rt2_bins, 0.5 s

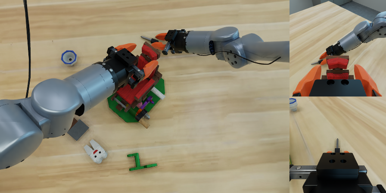R 554 -68 15, 42 70 -58, 86 -51 0, 26. L 390 -14 249, 59 -61 -53, -72 -69 0, 55. Camera 138 1 756, 30 -2 -95, -8 -100 0

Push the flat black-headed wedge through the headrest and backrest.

0 129 130 126 128 128 128 255 128 128 128 128 128 128 96
